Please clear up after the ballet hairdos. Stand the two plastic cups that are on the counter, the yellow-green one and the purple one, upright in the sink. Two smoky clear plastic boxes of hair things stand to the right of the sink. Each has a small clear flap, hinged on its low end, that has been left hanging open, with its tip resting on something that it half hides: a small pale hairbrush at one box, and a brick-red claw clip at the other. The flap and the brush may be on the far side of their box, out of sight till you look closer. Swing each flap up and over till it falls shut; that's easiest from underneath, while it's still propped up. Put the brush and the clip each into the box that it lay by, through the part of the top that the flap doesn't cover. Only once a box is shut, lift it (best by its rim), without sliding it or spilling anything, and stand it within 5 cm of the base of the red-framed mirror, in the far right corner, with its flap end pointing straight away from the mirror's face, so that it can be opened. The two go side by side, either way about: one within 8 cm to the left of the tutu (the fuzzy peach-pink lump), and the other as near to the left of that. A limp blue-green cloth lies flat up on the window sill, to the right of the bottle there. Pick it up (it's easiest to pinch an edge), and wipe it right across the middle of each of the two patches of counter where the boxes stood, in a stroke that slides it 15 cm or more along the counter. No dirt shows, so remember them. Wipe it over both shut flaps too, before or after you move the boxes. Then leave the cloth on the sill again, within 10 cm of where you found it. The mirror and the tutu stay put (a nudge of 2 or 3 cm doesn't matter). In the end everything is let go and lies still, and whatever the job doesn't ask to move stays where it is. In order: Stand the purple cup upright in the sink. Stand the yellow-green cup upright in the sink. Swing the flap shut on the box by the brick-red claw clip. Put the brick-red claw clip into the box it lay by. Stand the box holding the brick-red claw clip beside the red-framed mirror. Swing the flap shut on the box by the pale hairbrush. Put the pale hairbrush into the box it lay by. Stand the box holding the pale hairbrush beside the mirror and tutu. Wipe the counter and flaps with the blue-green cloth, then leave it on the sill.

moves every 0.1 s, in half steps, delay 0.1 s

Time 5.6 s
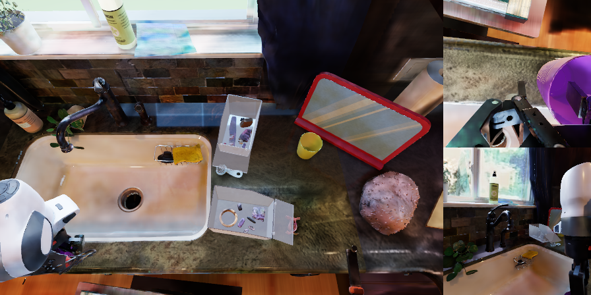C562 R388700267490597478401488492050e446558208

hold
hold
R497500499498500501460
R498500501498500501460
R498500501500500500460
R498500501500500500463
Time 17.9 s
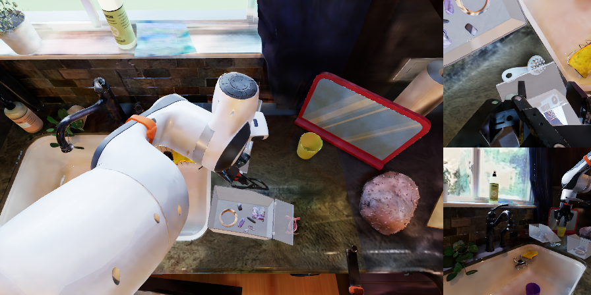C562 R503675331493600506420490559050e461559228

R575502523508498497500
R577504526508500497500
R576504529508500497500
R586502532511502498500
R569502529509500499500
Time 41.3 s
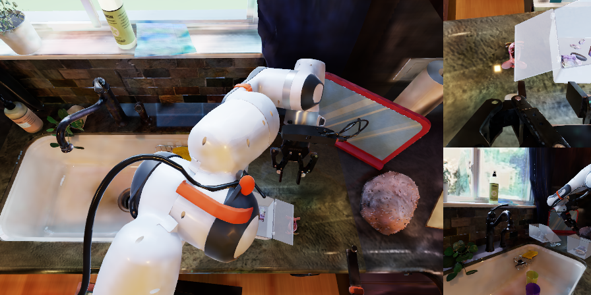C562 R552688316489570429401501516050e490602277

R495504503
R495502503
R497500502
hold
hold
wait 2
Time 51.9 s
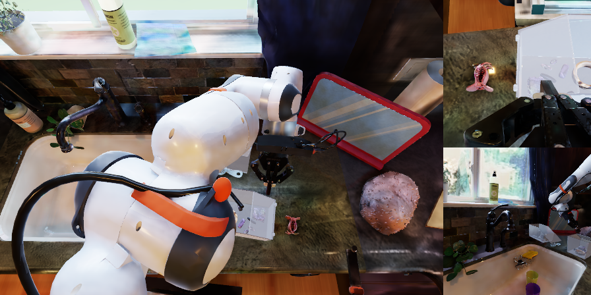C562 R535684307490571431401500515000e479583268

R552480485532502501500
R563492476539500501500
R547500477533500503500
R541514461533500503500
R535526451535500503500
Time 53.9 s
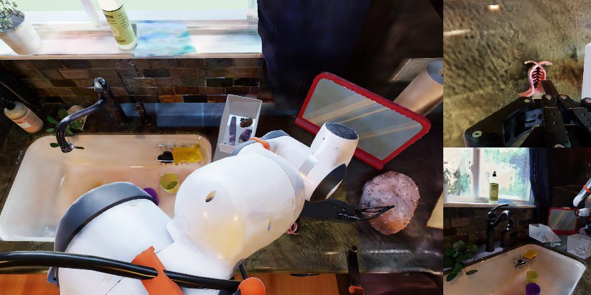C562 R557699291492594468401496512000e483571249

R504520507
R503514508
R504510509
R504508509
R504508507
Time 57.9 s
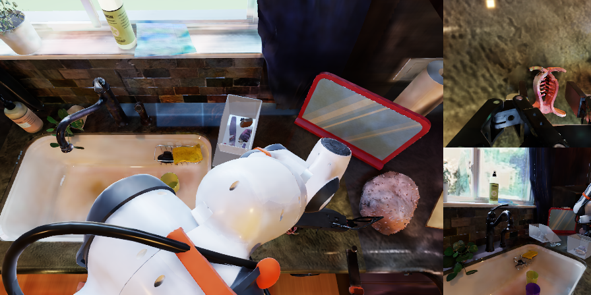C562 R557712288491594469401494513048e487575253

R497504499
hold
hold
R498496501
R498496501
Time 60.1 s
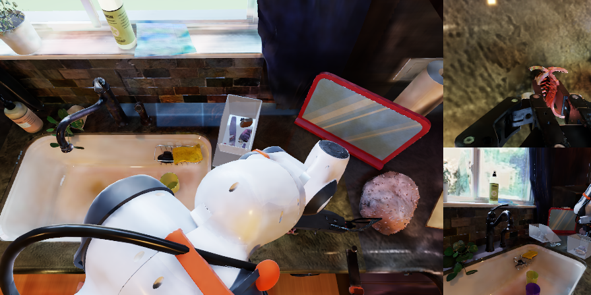C562 R556713288491595470401495512020e487575252

R502462499500500500480
R502426499500500500480
R499382498
R501350497
R486338497500492500490
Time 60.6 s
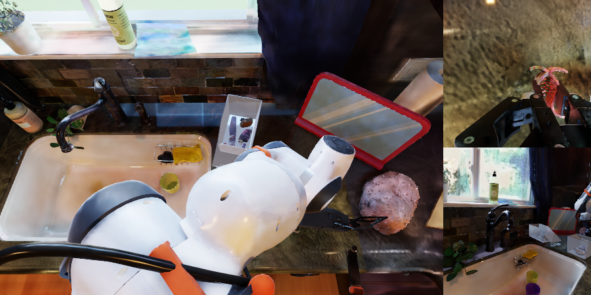C562 R556704289490595472401494513020e484572248

R471340500502482499490
R446380502506472498490
R424422504509464499490
R421460499506466498490
R412484497509462499490
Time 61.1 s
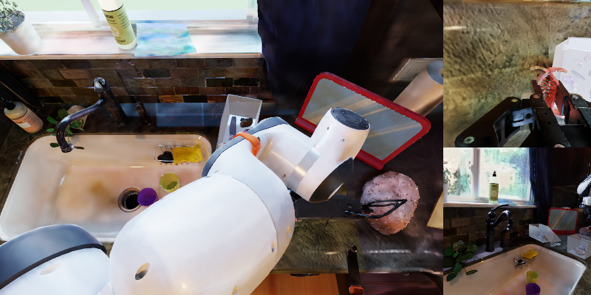C562 R549680292492597477400493502020e473563235

R412494500512460497490
R429498501511464495490
R425498501514462496490
R422496505516460495490
R432496506514464496490
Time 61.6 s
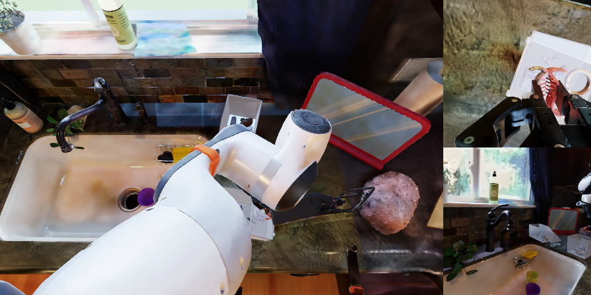C562 R532678293495598483402492481020e465559224

R424494509516462495490
R419494512518460495490
R428496511517464496490
R426510510517464496490
R425522513518464498490
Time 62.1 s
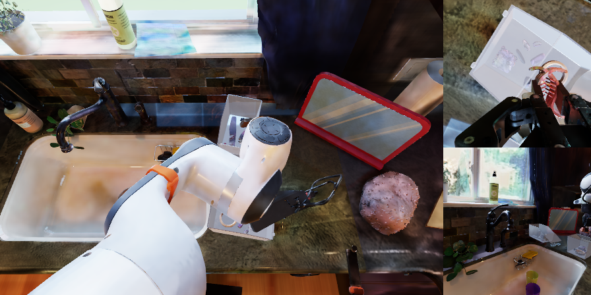C562 R518678295499600491409495459020e458557214

R431530514516468499490
R448552512514476500490
R468570509510484501490
R484580508507490500490
R492572510504492499490
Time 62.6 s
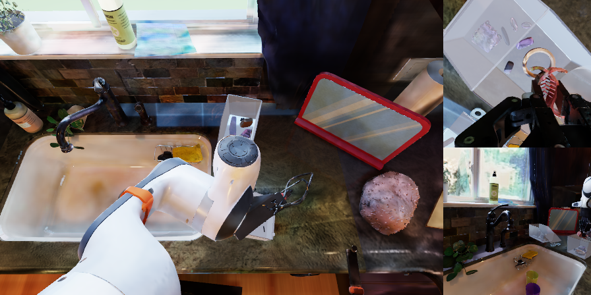C562 R507686296500600499416499445020e456557210

R500566512
R504558514
R505552516
R507546514
R507540514
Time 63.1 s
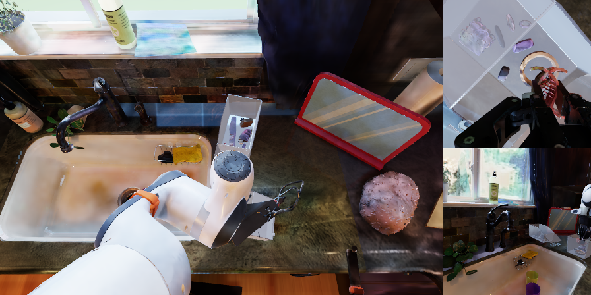C562 R506696295500600500417500444020e459557216

R507534514
R507530514
R506528513
R506528513
R506526513
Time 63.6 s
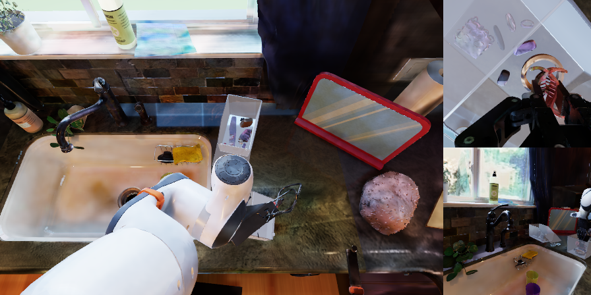C562 R506701296500600499417500444020e461558221

R505520511
R505516511
R505510511
R506508513
R506508513
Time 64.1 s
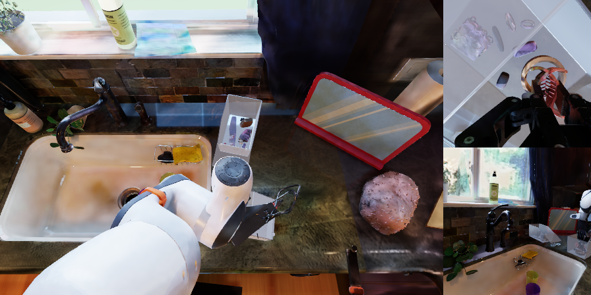C562 R506703296500600499417499444020e462558223

R506508513
R507506510
R505504508
R504502507
R504500507
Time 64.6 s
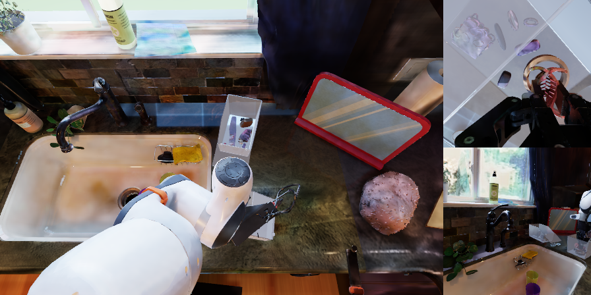C562 R506704296500600500418500443020e462558224

R503498505
R502498503
hold
hold
hold
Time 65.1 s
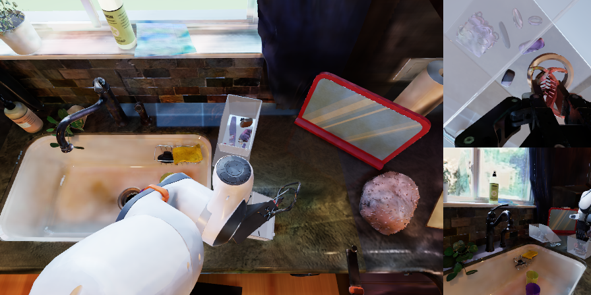C562 R507704297500600500418500443020e463558225

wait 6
R498500497498500501514
R498498497498500501512
R498500497498500501512
R499500498498500501505
R499462498
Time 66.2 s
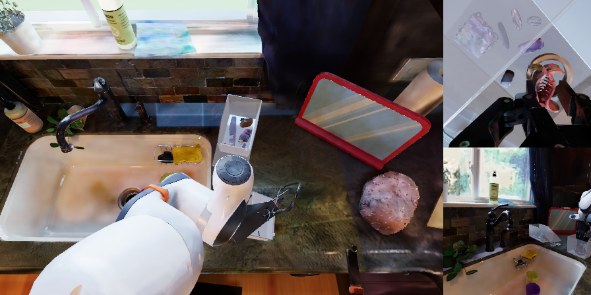C562 R507704297500600500418500443032e462558224

R500424500
R502386496502494499500
R503358491505488497500
R507382474506472494500
R510414457507460493500
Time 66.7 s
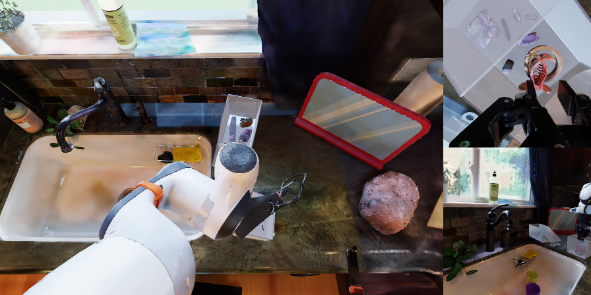C562 R506691298498600499420498440032e459558215

R514452445506452491500
R514480438505448492500
R512494437505446492500
R511496440505444492500
R511494443507444493500
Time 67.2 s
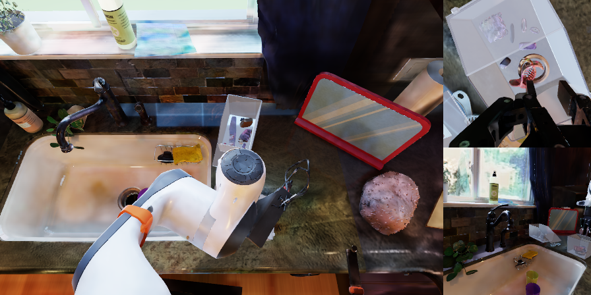C562 R509683291499600503441502419032e455558201

R510492446509444492500
R508500447509444492500
R506510451509442492500
R501528466507458493500
R501538483507474493500
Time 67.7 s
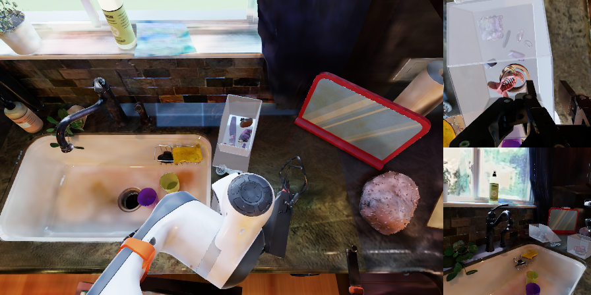C562 R511683282499600505472505404032e454560192

R499542496506486494500
R501542502506490494500
R505538504503494493500
R508534505503494493500
R508530505503496493500
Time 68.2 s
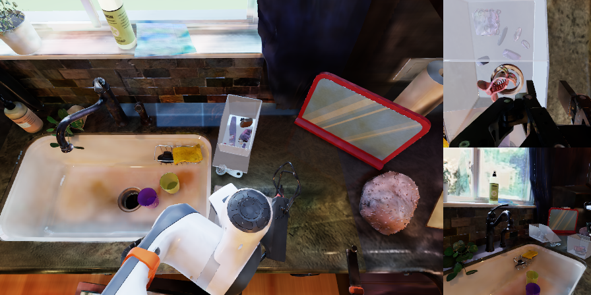C562 R511689280499600507480507402032e455560192

R508528505503496493500
R507528503503496493500
R507526503503496493500
R506520501503496493500
R506514501501498494500
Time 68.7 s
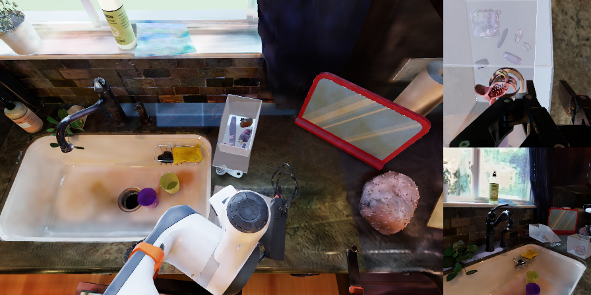C562 R511693280499600507481507402032e457559196

R506510501504498495500
R507506503504498495500
R507506503504498495500
R505504504504498495500
R504506502
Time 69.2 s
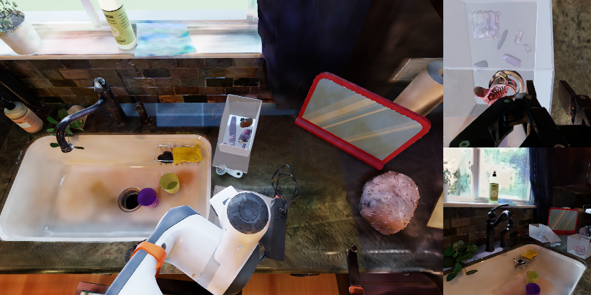C562 R511694280500600508481507402032e458559197

R500504500
hold
hold
hold
hold
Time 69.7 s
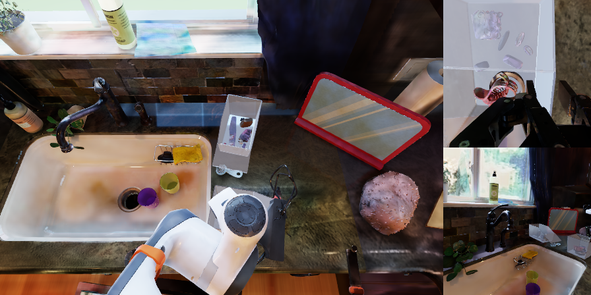C562 R512694280501600509483509402032e458559197

hold
R500498500500502500468
R500498500500500500468
R500498500500500500472
R500498500500500500481
R500498500500500500490
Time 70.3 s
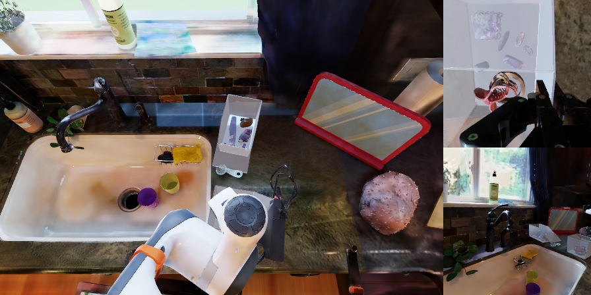C562 R512694280501600509482509402007e458559197

hold
R502464503500504500500
R506428506500506500500
R522424519500522500496
R538428533502536499496
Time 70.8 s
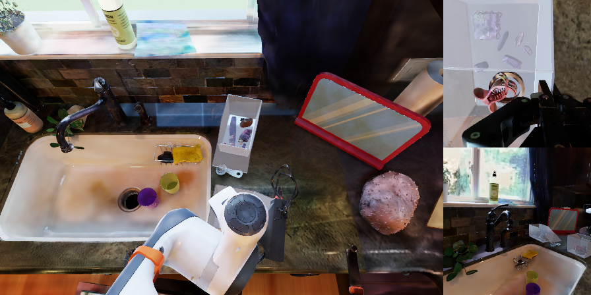C562 R512692280501600508479508402004e458559196

R548450540499548498496
R553472542497552499496
R556486545497554502496
R558494548495556503496
R564498554495556503496
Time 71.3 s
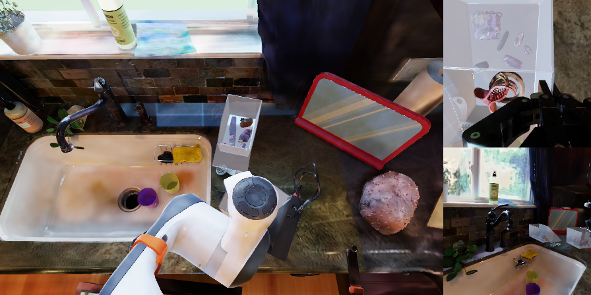C562 R519684286505599509452511413004e457559197

R567498559497556502496
R569498562497556502496
R570500564498556501496
R571500566498556501496
R573500567498556501496
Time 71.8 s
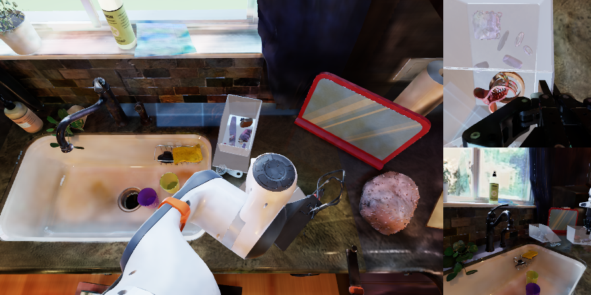C562 R529684294507600506425510435004e462558211

R574500569499556503496
R575500571499556503496
R575500571498556504496
R575502571498556504496
R575502571496556505496
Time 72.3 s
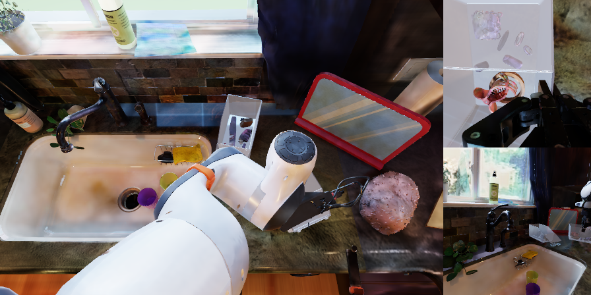C562 R542684304510599504407511466004e467559225

R575502571497556507496
R578502571497556507496
R580504572499556506496
R583504572499556506496
R585506571499556506496
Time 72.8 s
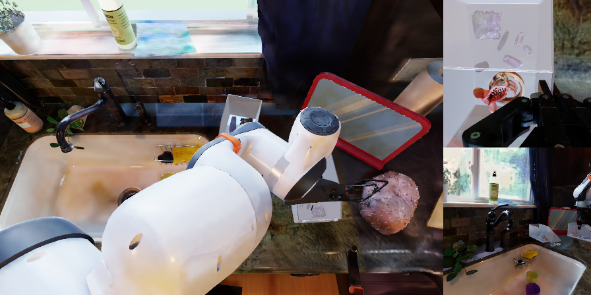C562 R555684314511599501401511501004e473564239

R586506573497554507496
R589506574497554507496
R565506560499538506496
R564508561499536506496
R564510566499538506496
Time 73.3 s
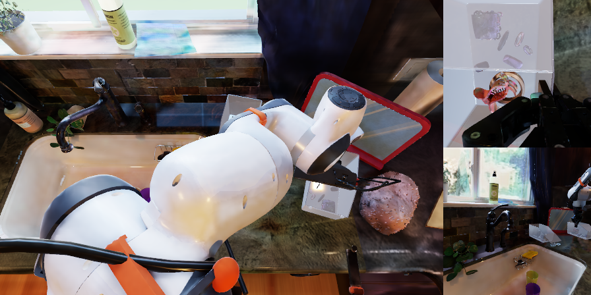C562 R570684323511599498406511533004e480572252

R555508559500534507496
R560510570500530507496
R560514578500528507496
R558516582500526507496
R548516574500520507496
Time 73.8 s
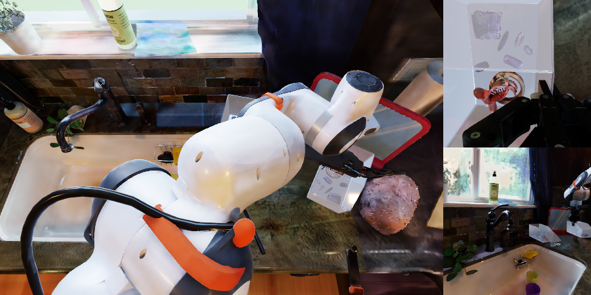C562 R581684332510599496415511552004e486581262

R536530562500512507496
R524540551500508507496
R516544542501504509496
R509540535501502509496
R505534530501502509496
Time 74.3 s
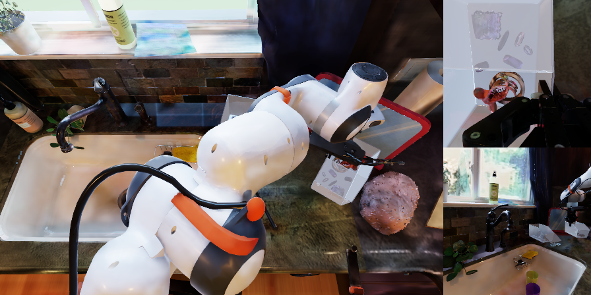C562 R587688340511599494419512558004e491591269

R501528528501502509496
R499524527502502511496
R498524525502502511496
R498524525504502509496
R496522524504500509496
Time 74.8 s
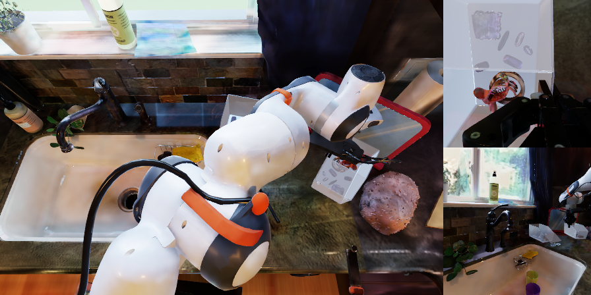C562 R589692342511599493420513559004e493596271

R494518520504500509496
R490514518504500509496
R489510517504500509496
R489510517504500509496
R489510517504500509496
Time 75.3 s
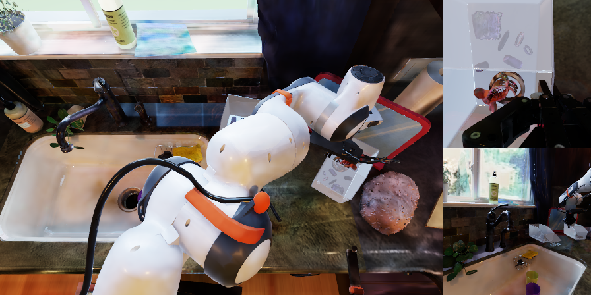C562 R590693343511599493420513559004e494598272

R492508513503500508496
R495506508502500506496
R499504503
hold
hold
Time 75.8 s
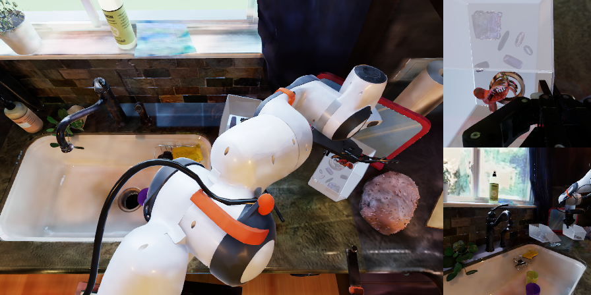C562 R589694345507600495421509560004e496600272

hold
hold
hold
hold
R497500499500498500532
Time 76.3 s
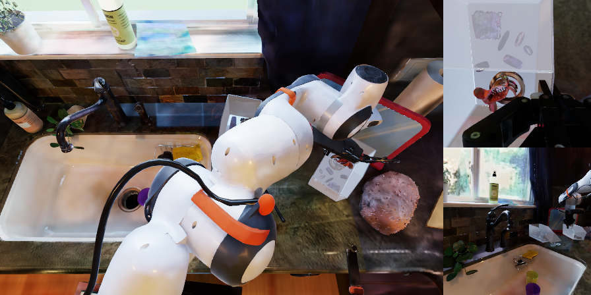C562 R589694345507600495420508560004e496600272

R497500499500498500532
R497500499500500500529
R498502497500500500520
R494468499500500500512
R492432503
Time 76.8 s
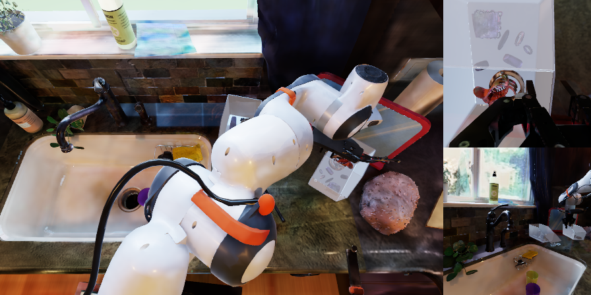C562 R589694345507600495420508559034e496599272

R466404499501510504500
R441390491500518512500
R416416481501530516500
R401450476501536521500
R408484472501534516500
